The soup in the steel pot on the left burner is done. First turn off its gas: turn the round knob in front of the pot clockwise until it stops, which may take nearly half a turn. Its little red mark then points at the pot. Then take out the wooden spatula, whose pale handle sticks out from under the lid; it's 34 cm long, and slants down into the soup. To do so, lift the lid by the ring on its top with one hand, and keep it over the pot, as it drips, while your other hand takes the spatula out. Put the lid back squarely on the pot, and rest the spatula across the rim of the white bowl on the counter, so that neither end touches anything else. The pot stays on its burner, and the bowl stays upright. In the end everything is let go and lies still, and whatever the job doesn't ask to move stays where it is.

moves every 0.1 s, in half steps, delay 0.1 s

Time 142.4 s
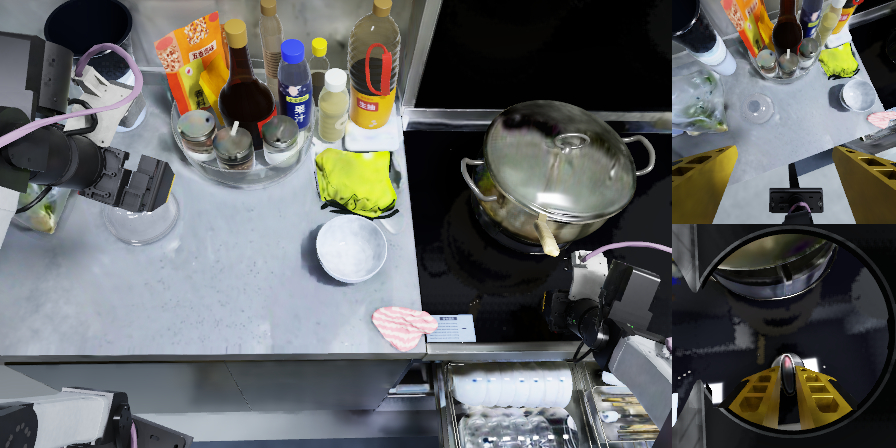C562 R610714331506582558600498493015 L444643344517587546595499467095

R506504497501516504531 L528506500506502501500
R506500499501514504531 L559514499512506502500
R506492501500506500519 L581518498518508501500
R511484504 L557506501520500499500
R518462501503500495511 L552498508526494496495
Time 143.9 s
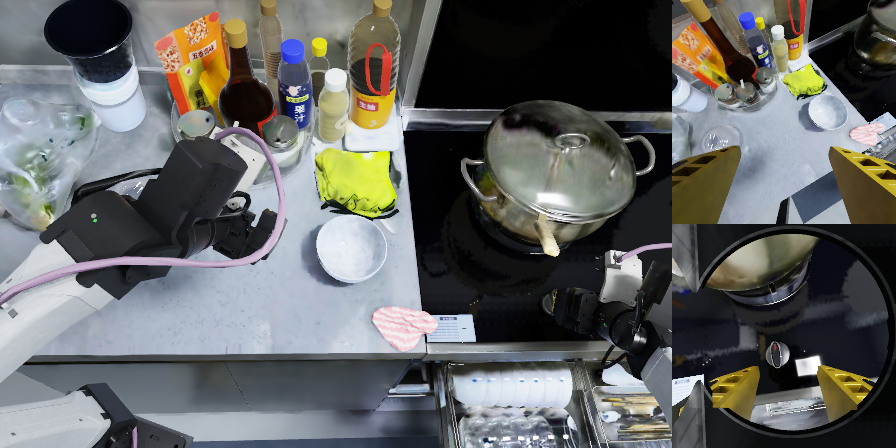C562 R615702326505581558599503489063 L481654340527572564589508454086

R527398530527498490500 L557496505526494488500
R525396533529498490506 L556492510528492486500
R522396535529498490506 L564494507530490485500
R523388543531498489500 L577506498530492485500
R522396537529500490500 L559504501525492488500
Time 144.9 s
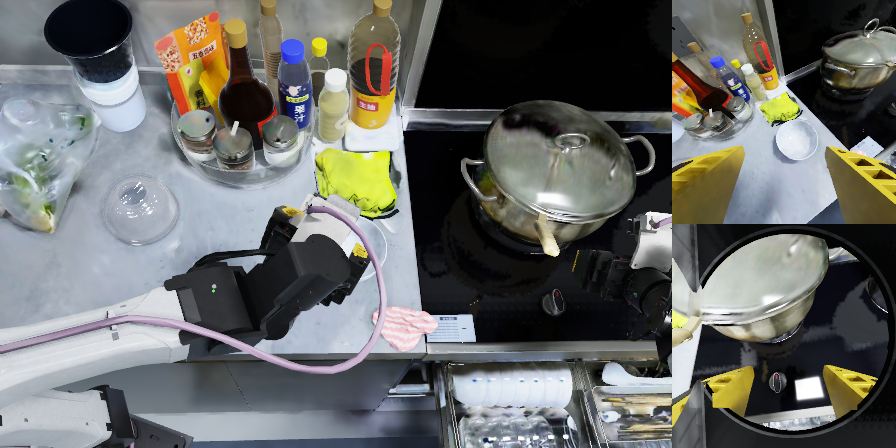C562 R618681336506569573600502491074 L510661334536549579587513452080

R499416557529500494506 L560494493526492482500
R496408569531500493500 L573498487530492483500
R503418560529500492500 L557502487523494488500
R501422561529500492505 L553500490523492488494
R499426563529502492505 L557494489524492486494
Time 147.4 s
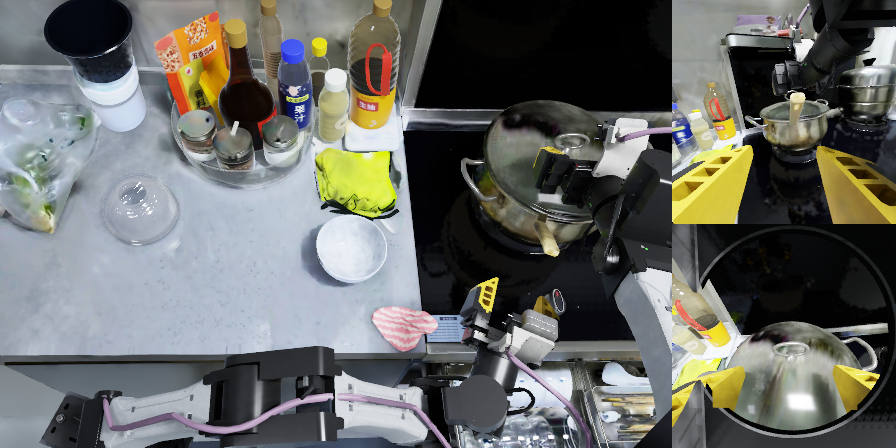C562 R604660369506538592600499494094 L576670319537486592593507464064

L519490507513498492500
L517496507511500494500
L519494507511500494500
L520494509511500494500
L522496511514500496500
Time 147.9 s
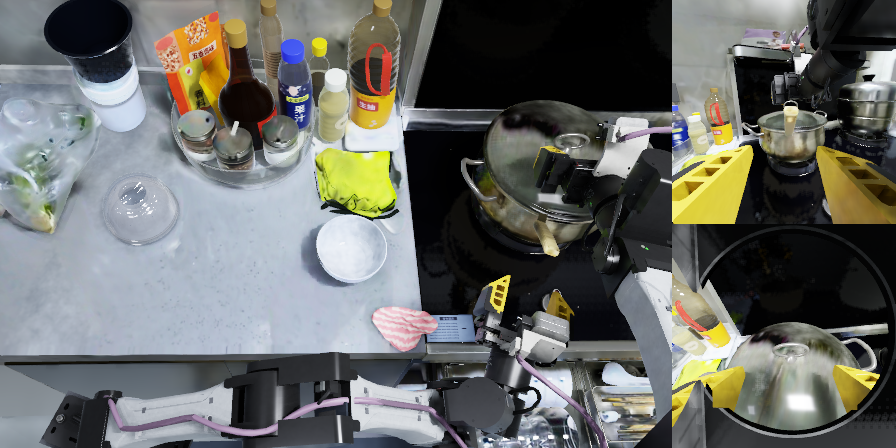C562 R604659370506538592600499494094 L579667319533479592594501466064

L518500509510502499500
L513502508509502503500
L509502505507504505500
L510502502507504503500
L510504502507504503500
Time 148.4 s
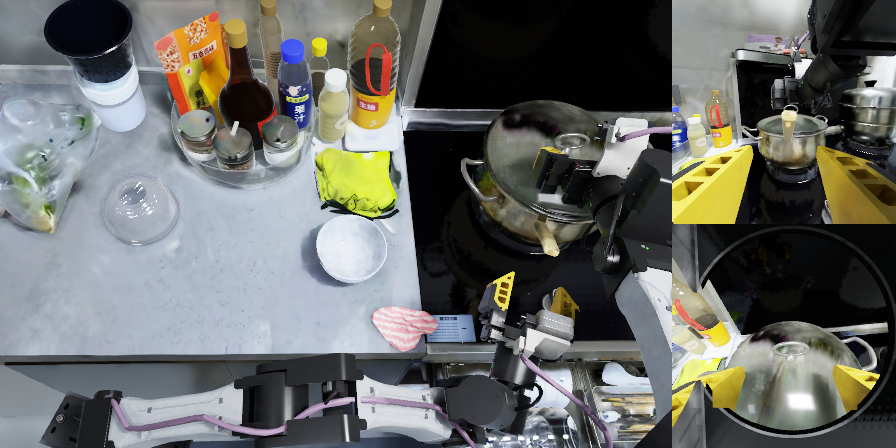C562 R604660369506538592600499494094 L580667320531475592595500468064

L510504502505504503500
R500496498 L509506503505504503500
R500496498 L507506503
R500496498 L504506501
R500496498 L504504499
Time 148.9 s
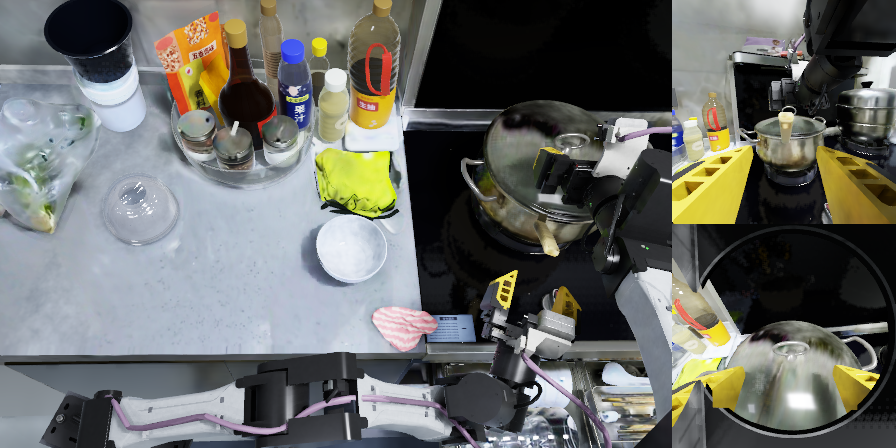C562 R604660369506539592600499494094 L581667321533473591594501466064

R500496498
R500496500
R500496500
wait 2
R503512522502500500495
R508524539502498502495
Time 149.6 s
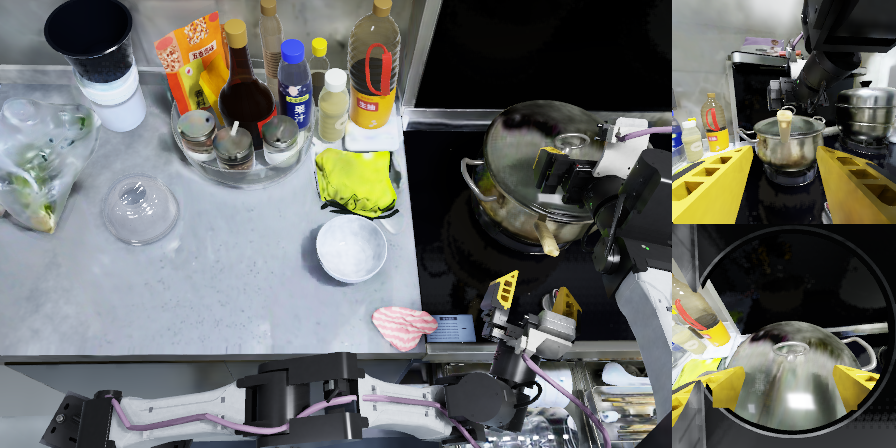C562 R604659369506538592600499494093 L581667321533473590594502466064

R510534551
R508554555498498502495
R507570547494498503495
R506566542494498503500
R504552538
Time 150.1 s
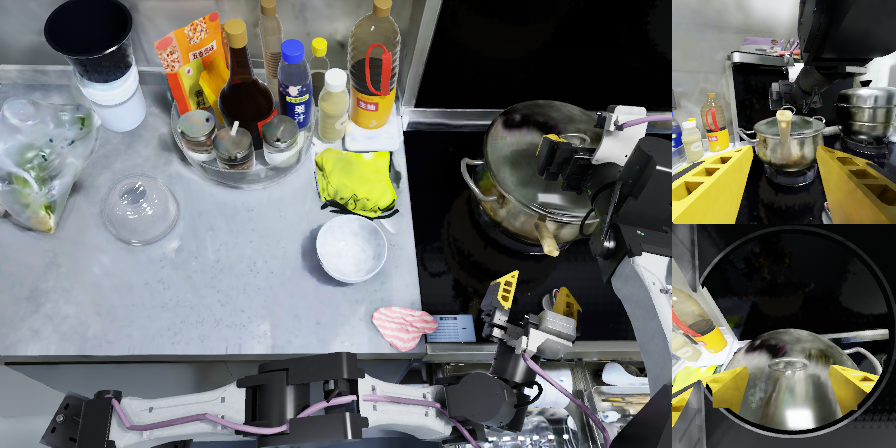C562 R606661376506536593600499494085 L582667321533473590594502466064

R503542534
R503540530
R503544530
R501548530
R500548526494498503500
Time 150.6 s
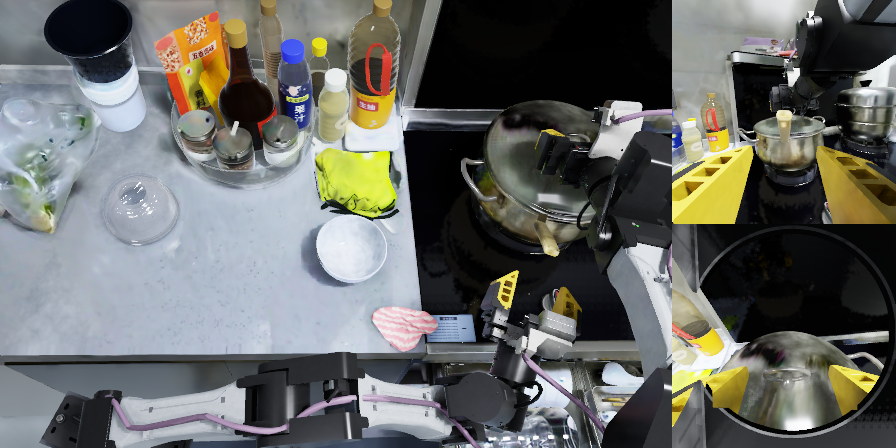C562 R606662380506535593600499494085 L582667321533473590594502466064

R499548522494498503500
R501546520494498503500
R501548518494498503460
R500548516494498503460
R498550514492498503474
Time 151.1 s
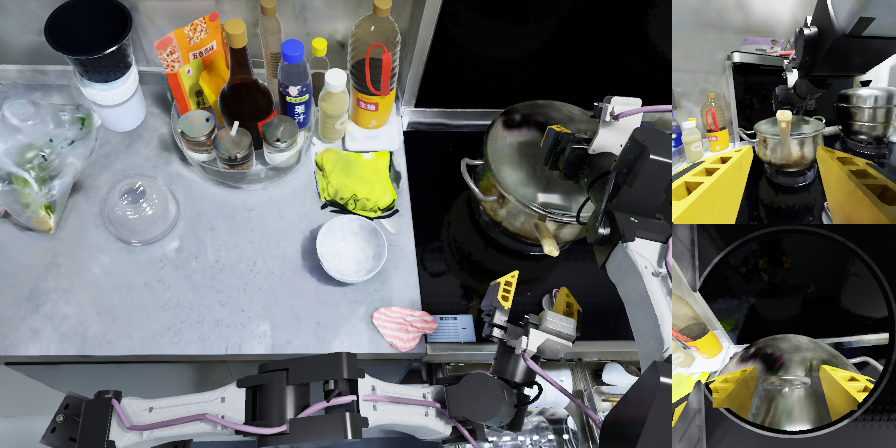C562 R607662382506534594600499494057 L582667321533473590594502466064

R498550512492498503494
R500550512492500503500
R502552512492500503500
R501550510492500503500
R503550504490500503500
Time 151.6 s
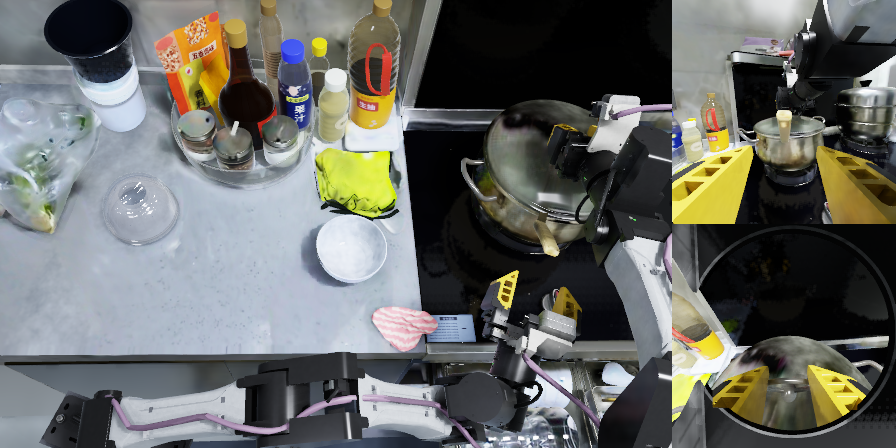C562 R606662383504532594600499496041 L582667321533473590594502466064

R500548500488500504500
R499548496486502504500
R499546494486502502500
R501546492484502502500
R503546491484502502500
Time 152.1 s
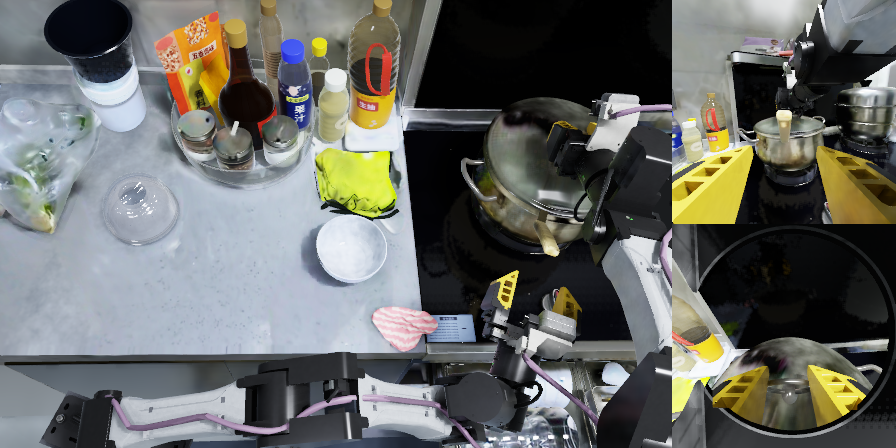C562 R606662384504531595600499496041 L582667321533473590594502466064

R503546491486502502500
R501546492486502502500
R501546492486502502500
R502534500486502502521
R503522506486502502521
R501522504486500502524
R500500502496500501513
R500486498502500500507
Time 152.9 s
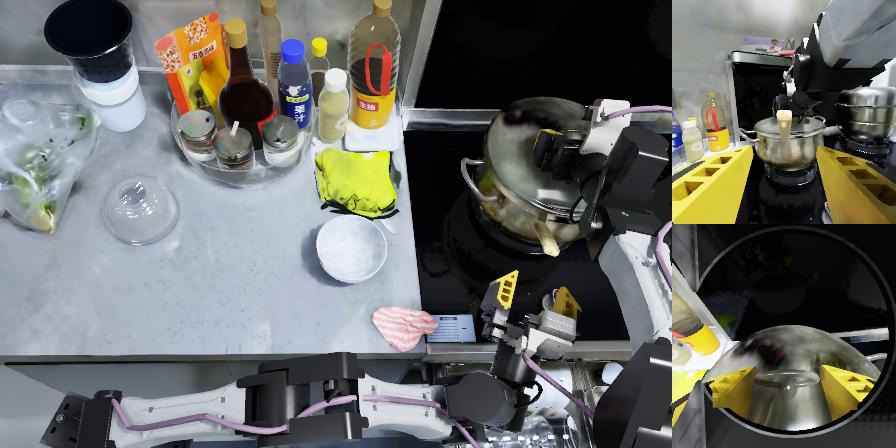C562 R607669385504538592600501495070 L581667321533473590594502466064

R500490498
R498496498
hold
R498498498
R500500498
hold
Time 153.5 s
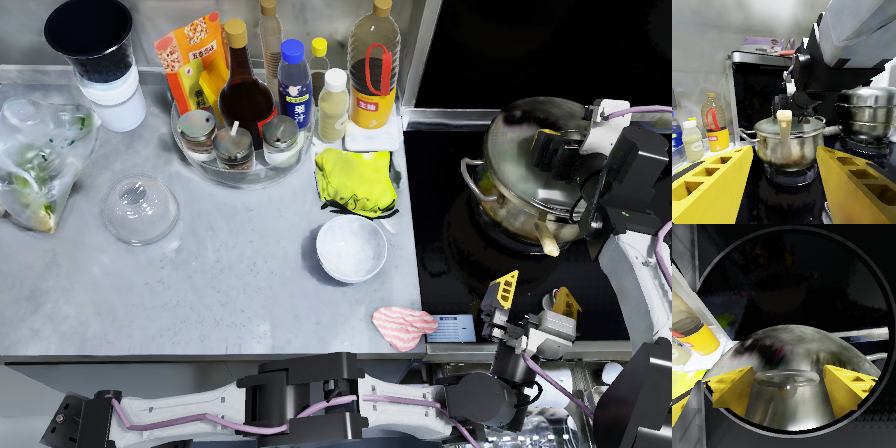C562 R607669385504538592600501495073 L581667321533473590594502466064

hold
hold
hold
hold
hold
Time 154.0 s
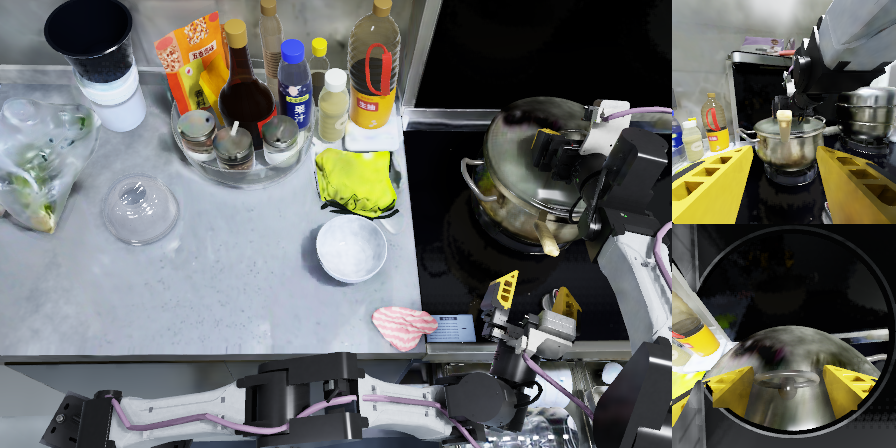C562 R607669385504537593600500495074 L581667321533473590594502466064

R497502496
R497502496
R499502496
R501502496498500500487
R499502496498500500487
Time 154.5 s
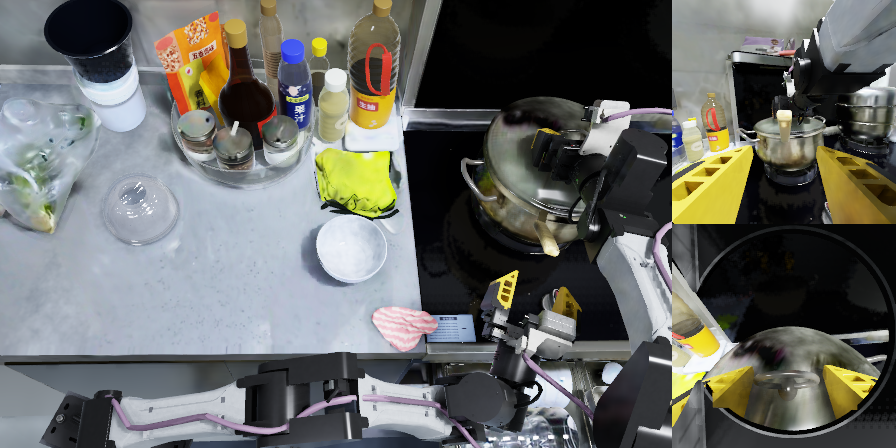C562 R607669386504536593600500495071 L581667321533473590594502466064

R499502496498500498492
R499504494
R501504494
R501504494
R501504494
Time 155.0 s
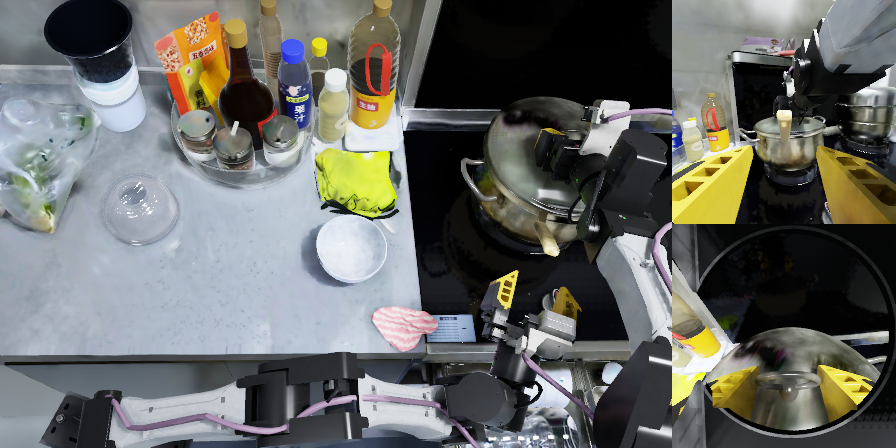C562 R607668386504535594600501496062 L581667321533473590594502466064

R501504496
R501504496
R501504494
R501504494
R501504496
R501504496
R501504496
R501504496496500499483
R501504496496500499483
R499502496496500501490
R499502496498500500490
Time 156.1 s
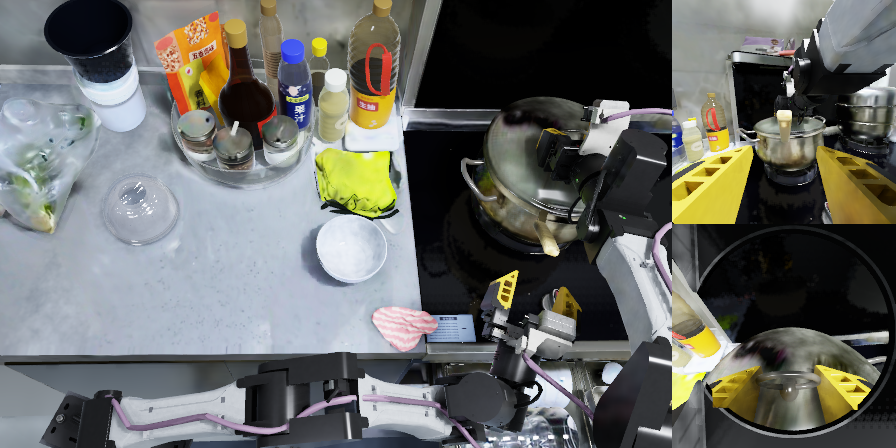C562 R607668385504535593600500496055 L581667321533473590594502466064

R499502496498500500490
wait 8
R500484500
R500466500
R500442500
R500418502
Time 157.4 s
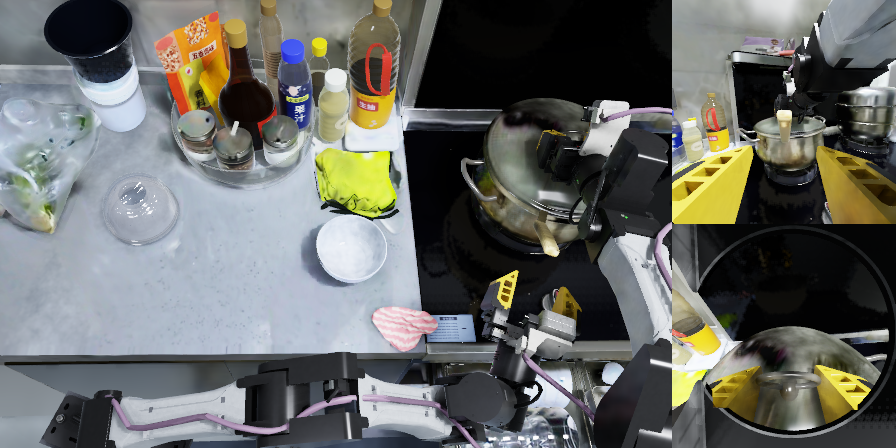C562 R606668385504538592600500496055 L581667321533473590594502466064

R501402504506502501490
R501392508512502500490
R502398512518500499490
R503402518524500498490
R501406522530500497490
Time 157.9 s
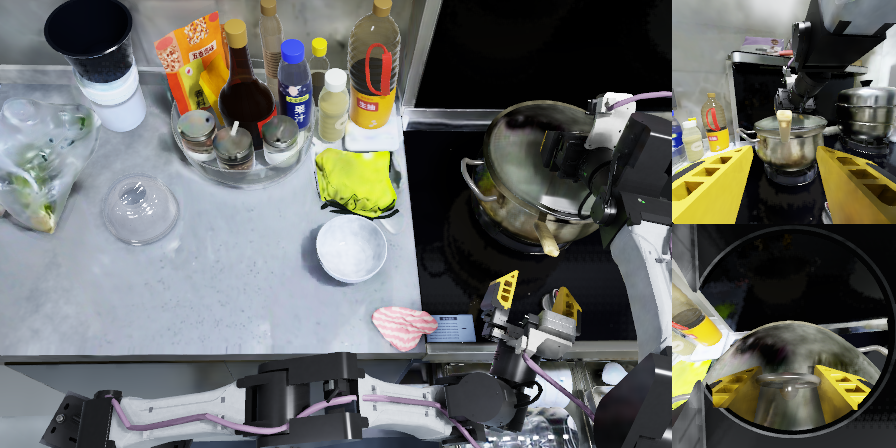C562 R606666382504549587600501495055 L581667321533473590594502466064

R501406522530500497490
R502408524532500497490
R504408524532500497490
R504408524532500497490
R504410524532500497490
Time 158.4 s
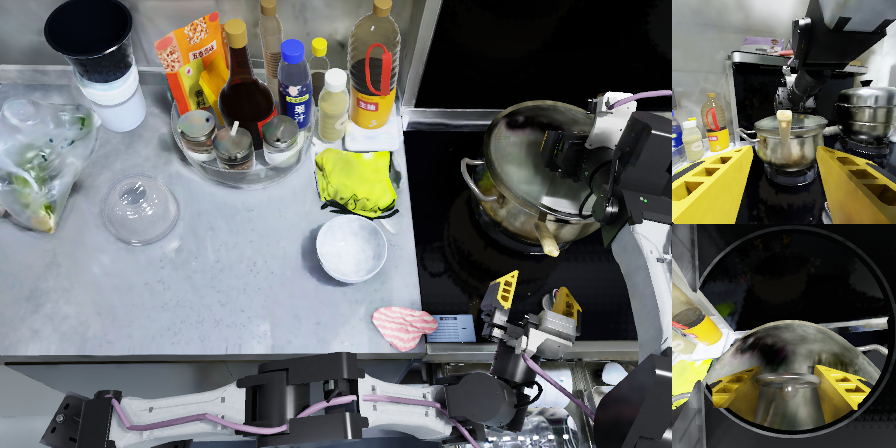C562 R606666382504550587600501495055 L581667321533473590594502466064

R502412524532500497490
R502414526532500495490
R504414526534500495490
R504420526531500493490
R503432522529498494490
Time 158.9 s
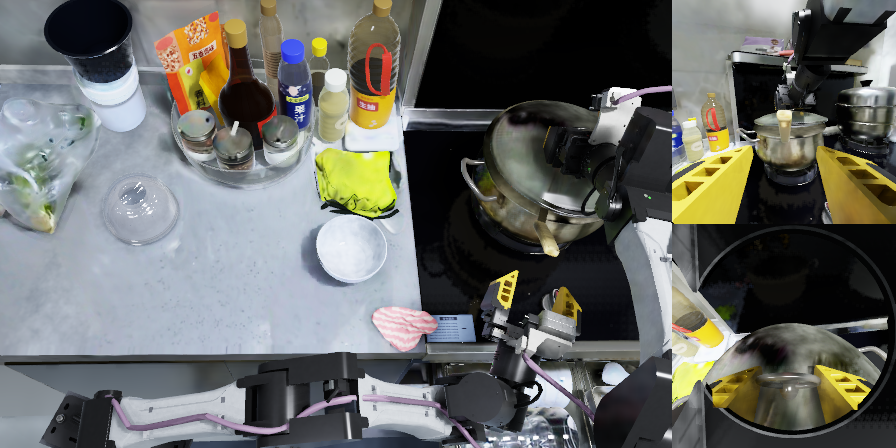C562 R607663382504549587600502494055 L581667321533473590594502466064

R503438520525498494490
R502444516523498494490
R500452514519498495490
R500460510517498495490
R499470506512498498490
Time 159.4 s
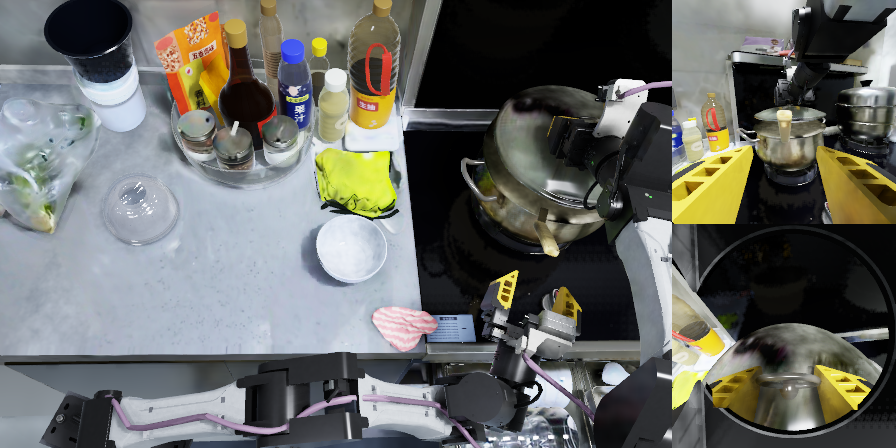C562 R607659384505542591600501494055 L581667321533473590594502466064

R499478504508498499490
R498486500
R498490498
R500492498
R500492498
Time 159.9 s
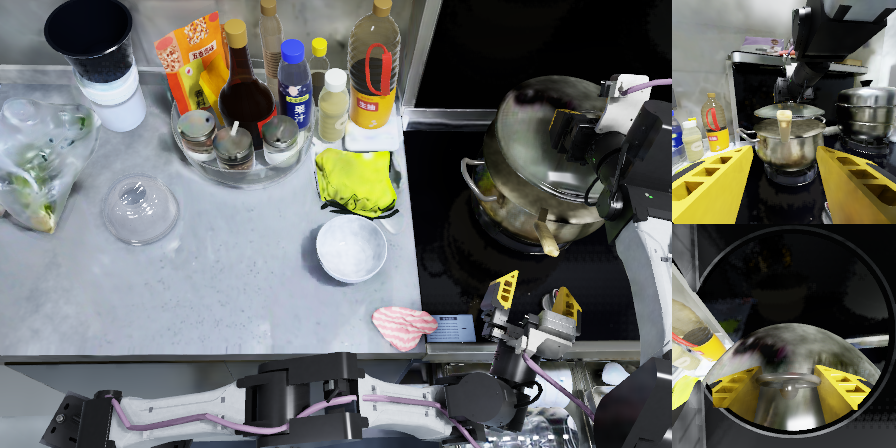C562 R607656385504538592600500495055 L581667321533473590594502466064

R500492498
R500494498
R500496498
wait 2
R501480496 L508496529500500500491
R501464494 L518494554500500500490
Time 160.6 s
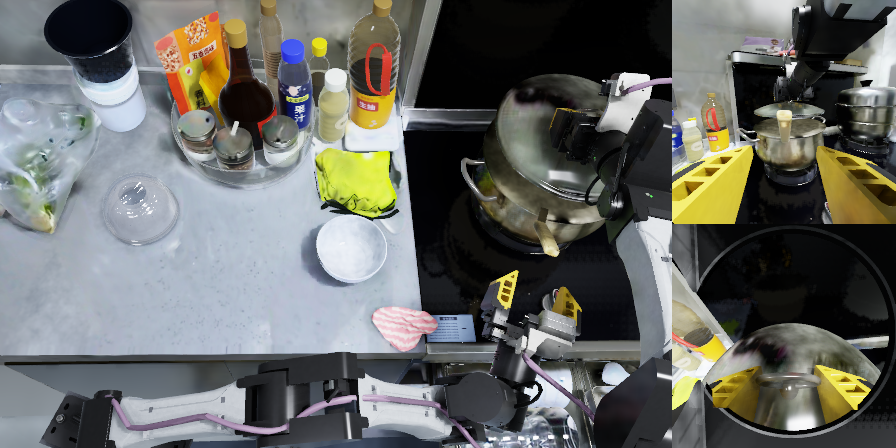C562 R607656385504538592600500495055 L582667321533473590594502466061

R499460494 L521494561500500502495
R497460492 L526508565501502504494
R499474490 L530526554501504510494
R499486490492500501490 L534534539500506512500
R499494490492500501490 L533534529500508512500
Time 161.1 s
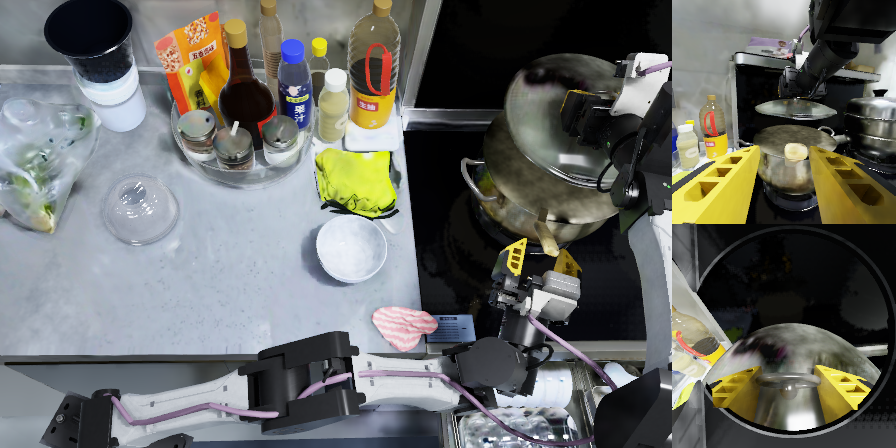C562 R607645385505534594600500495055 L583662332529472592595497469049

R499508492490500501490 L525528518501508510500
R499510494490500501490 L521522519501506508500
R499508494490500501490 L519522519501506508500
R499504496492500501490 L519522521501504508500
R500506498492500501490 L519524521501504508500
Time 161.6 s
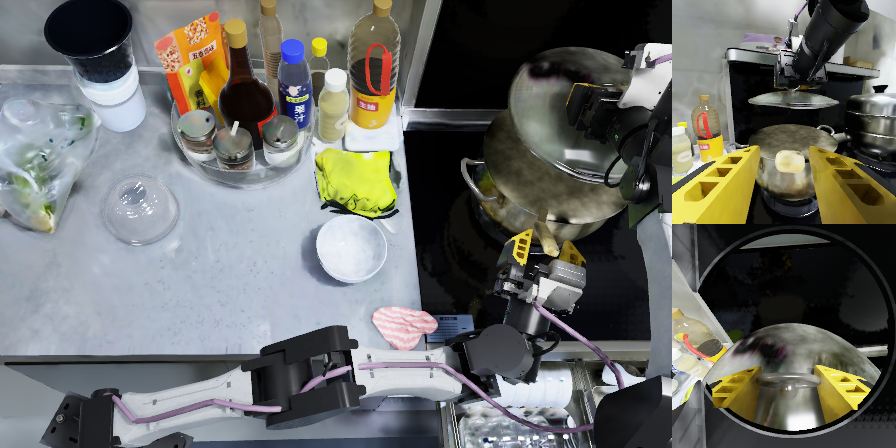C562 R606640384504535594600500495055 L586662336531473591595499467049

R500518500492500501490 L517524518501504506500
R500526500490500501490 L517526516501504508500
R500530502488500502490 L517526518501504506500
R500530502490500501490 L514524514501504506488
R503530504492500501490 L512524512501504506488
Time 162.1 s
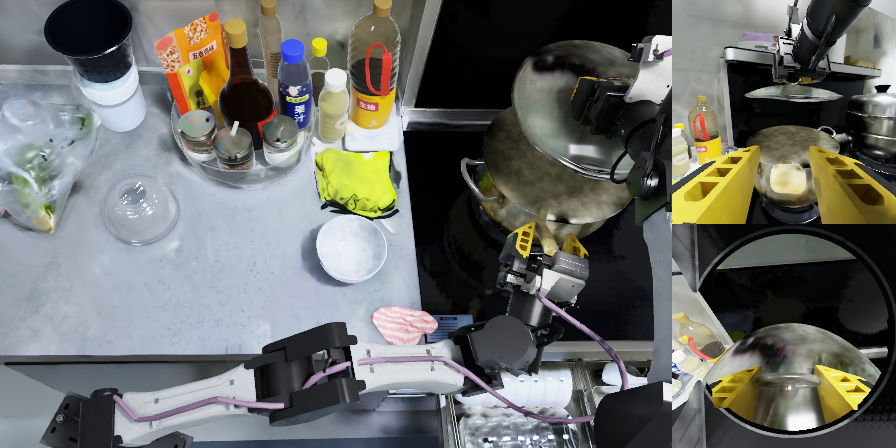C562 R606636383505534594600500495055 L587662338531473591595499468043

R503538506490500501490 L511526508501504506494
R501540506490500501490 L511524504501504506500
R501538506490500501490 L511524504501504506500
R501538508490500501490 L509524505501504506500
R503538508492500501490 L509522505501504506464
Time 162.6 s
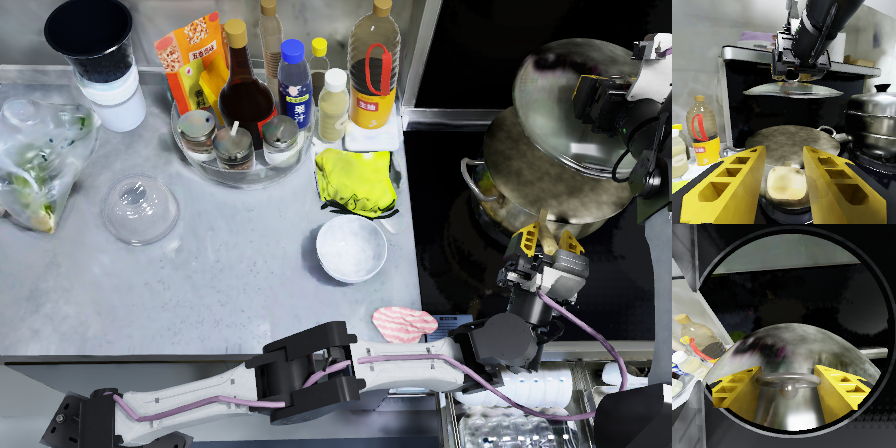C562 R606636383504534594600500495055 L588662339532473591594500467037

R503534508492500501490 L505516505501502504464
R503532508494500501490 L503510504500502502483
R501530508494500501490 L500510502498500502483
R501528508 L500510500498500502483
R501524506 L500510500
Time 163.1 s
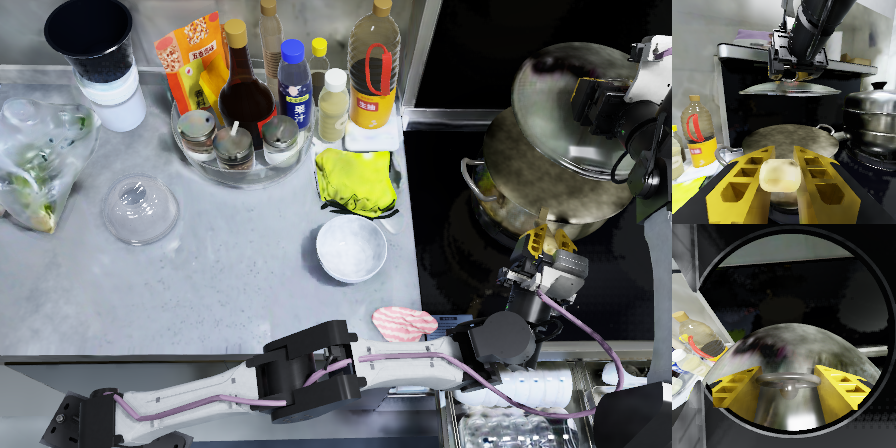C562 R606638383504536593600500495055 L588664340534473590594501465018

R501516504 L500510500
R500506500 L500508500
L500508500
L500508500
L500508500
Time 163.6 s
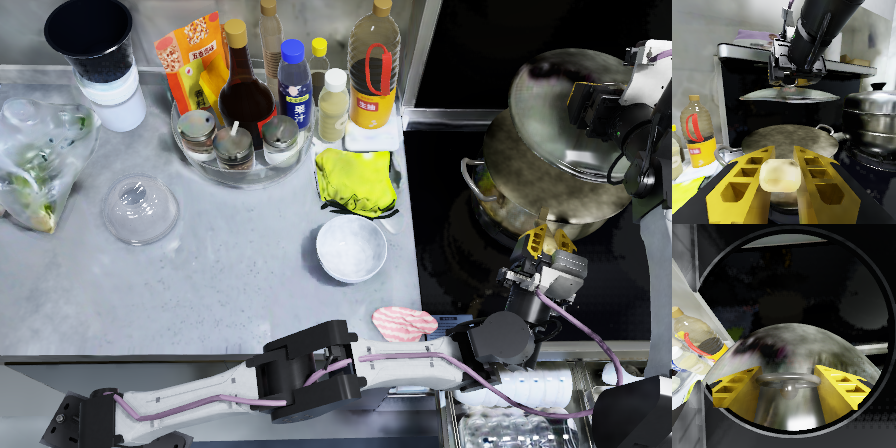C562 R606640384504538593600500495055 L588664339534472590594500465018

L500508500
L500506500
L500506500
L500506500
R500496498 L500506500
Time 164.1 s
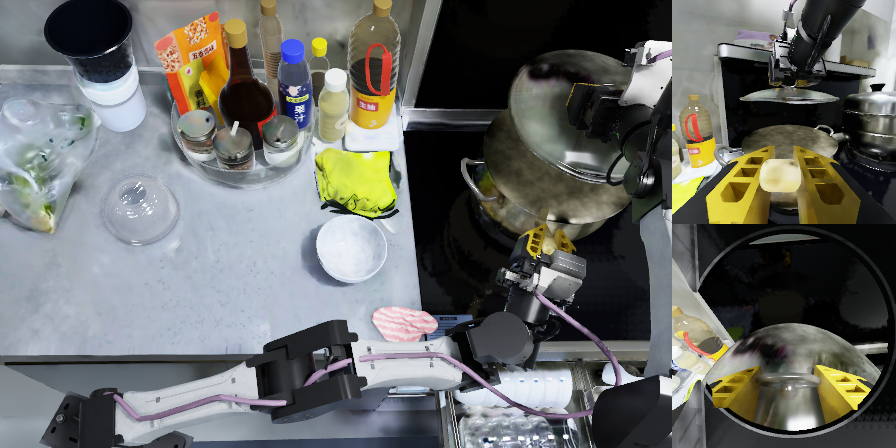C562 R606641384504538592600500495055 L588664339534472590593500465018

R500492500 L500506500
R500490500 L500506500
R500490500 L500506500
R500490500 L500504500
R502490500 L500488500
R502490500 L500472500
R500490500 L499458496
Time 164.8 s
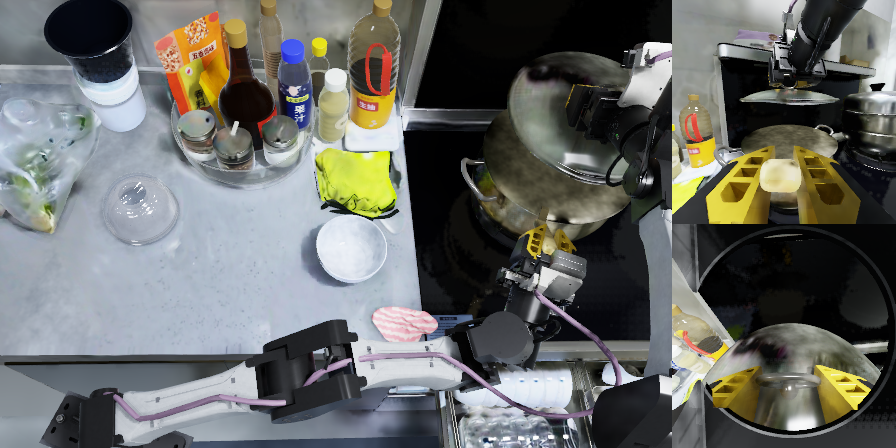C562 R606642384504539592600500495055 L588664339534473590593500464018

R500490500 L495446493
R500490500 L486432474
R500490500 L477420457
R500490500 L460406447501496494490
R500490500 L449396441501496492490
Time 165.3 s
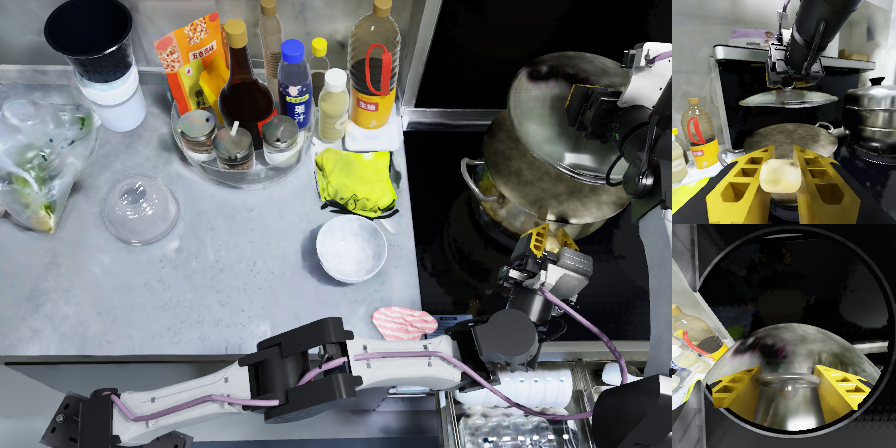C562 R606642384504539592600500495055 L588662338536477590593505464018

R500490500 L438378441500500490490
R500492500 L430368442502502488490
R500494500 L428358436504504487490
L446376452504504485490
L444372452506506485490
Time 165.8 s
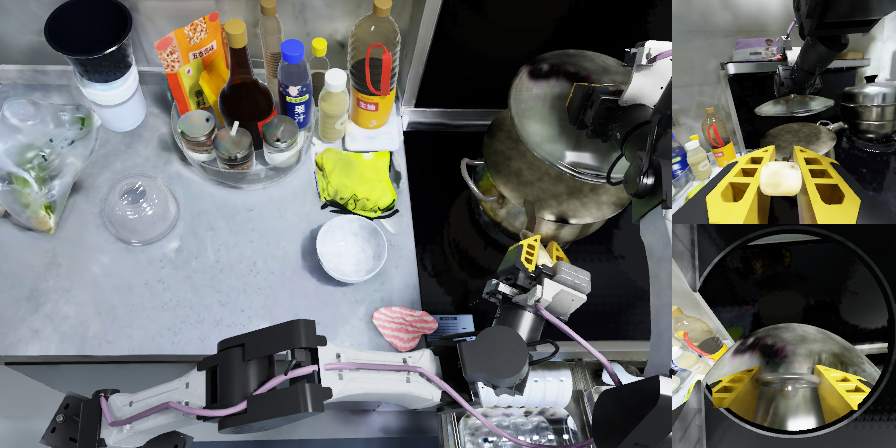C562 R606641384504538592600500495055 L578652328538481590592512463018

L435370445508508487490
L421362435508510489490
L437370445507508483490
L439382443508508485490
L439400445510508488490
